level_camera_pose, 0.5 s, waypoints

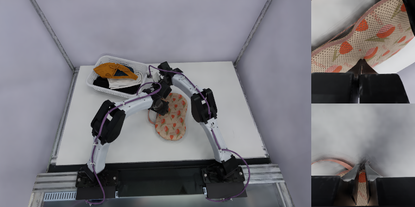R 13 931 640, -46 87 16, 57 16 80, 11. L 49 898 510, 16 93 33, 48 -37 79, 0. Camera 953, -1 85 53, 100 1 0
R503733410454587516557516580011 L512724377516593533548463579000

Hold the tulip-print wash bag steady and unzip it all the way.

R504729410453586518558515580032 L511723376514594532549466580000
